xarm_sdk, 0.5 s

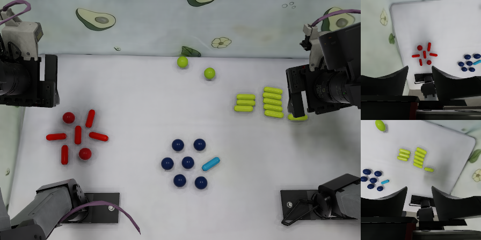R 208 -232 178, 42 9 -90, 21 -98 0, 72. L 218 349 209, 43 -3 -90, -8 -100 -1, 69. Camera -52 54 819, 33 -1 -94, -1 -100 0
right.set_servo_cartesian([208.3, -231.8, 177.8, -179.9, -25.3, 11.8])
right.set_gripper_position(702)
left.set_servo_cartesian([218.1, 348.7, 209.0, -179.6, -25.4, -5.0])
left.set_gripper_position(677)

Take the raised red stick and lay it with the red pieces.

finish()
